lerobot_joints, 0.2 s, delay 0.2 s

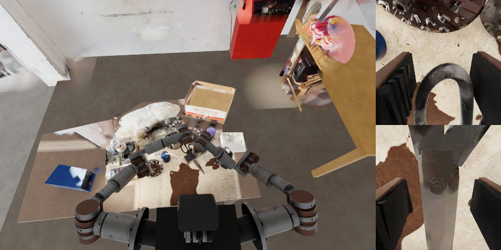R joints -48 100 54 -86 18 115 24, 379 -12 129, 12 8 -99, 53 -85 0, 45. L joints -139 -101 149 -70 -32 105 -99, 486 63 122, 8 7 -99, 44 -90 -2, 38. Camera -33 14 1336, 48 0 -88, -4 -100 -2
{"right_j1.pos": -47.8, "right_j2.pos": 100.1, "right_j3.pos": 54.3, "right_j4.pos": -85.5, "right_j5.pos": 17.5, "right_j6.pos": 115.1, "right_j7.pos": 24.2, "right_grip.pos": 62, "left_j1.pos": -139.1, "left_j2.pos": -101.1, "left_j3.pos": 148.6, "left_j4.pos": -70.0, "left_j5.pos": -31.6, "left_j6.pos": 105.0, "left_j7.pos": -99.0, "left_grip.pos": 53}

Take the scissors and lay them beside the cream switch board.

{"right_j1.pos": -46.0, "right_j2.pos": 99.9, "right_j3.pos": 55.5, "right_j4.pos": -91.9, "right_j5.pos": 18.3, "right_j6.pos": 120.8, "right_j7.pos": 26.3, "right_grip.pos": 50, "left_j1.pos": -139.1, "left_j2.pos": -101.1, "left_j3.pos": 148.6, "left_j4.pos": -70.0, "left_j5.pos": -31.6, "left_j6.pos": 105.0, "left_j7.pos": -99.0, "left_grip.pos": 0}
